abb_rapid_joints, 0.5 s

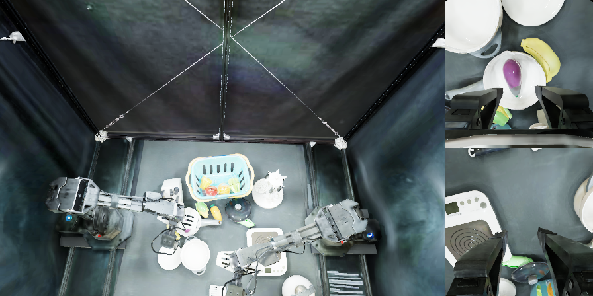R joints 19 14 -1 1 75 -59, -143 -68 133, -2 1 -100, 18 98 1, 35. L joints 0 -3 32 -1 57 103, 10 149 82, -2 -4 -100, 23 97 -4, 44. Camera -217 14 1241, 44 -1 -90, 2 -100 3
T_ROB_R: MoveAbsJ [19.3,14.2,-0.8,0.8,74.6,-59.4], vmax, fine, tool0;
T_ROB_R: g_MoveTo 35.2;
T_ROB_L: MoveAbsJ [0.4,-3.4,31.8,-0.6,57.4,103.1], vmax, fine, tool0;
T_ROB_L: g_MoveTo 44.0;

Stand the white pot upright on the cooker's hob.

T_ROB_R: MoveAbsJ [11.6,34.2,-29.4,0.1,84.5,-87.5], vmax, fine, tool0;
T_ROB_R: g_MoveTo 29.8;
T_ROB_L: MoveAbsJ [-18.8,-35.0,50.8,9.2,52.8,80.3], vmax, fine, tool0;
T_ROB_L: g_MoveTo 44.9;
